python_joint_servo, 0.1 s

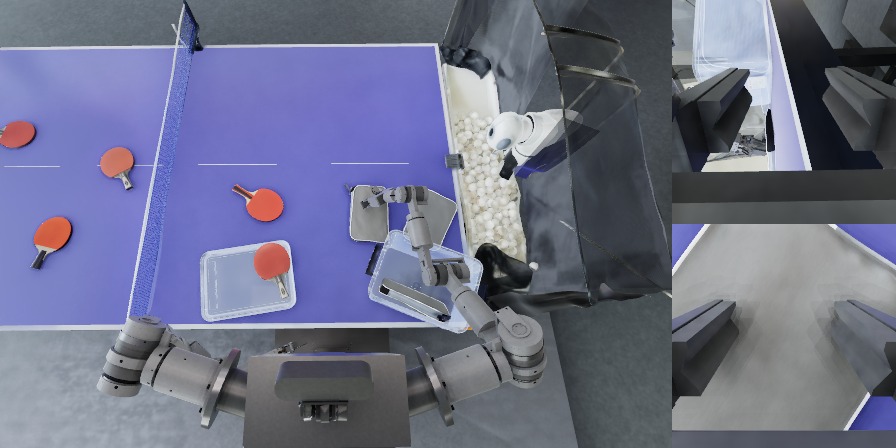R joints 142 -93 -68 -39 -1 65 -26, 666 -185 43, 36 20 -91, 49 -87 0, 59. L joints 81 77 32 -55 102 79 -55, 62 106 16, 42 -90 -13, -5 12 -99, 47. Camera 43 -22 1448, 34 0 -94, -1 -100 0
right.servo_j([2.475, -1.628, -1.179, -0.679, -0.014, 1.134, -0.446])
right.gripper.move(0.059)
left.servo_j([1.415, 1.348, 0.558, -0.963, 1.785, 1.382, -0.958])
left.gripper.move(0.047)

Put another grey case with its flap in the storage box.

right.servo_j([2.424, -1.682, -1.204, -0.778, -0.036, 1.166, -0.404])
right.gripper.move(0.060)
left.gripper.move(0.048)
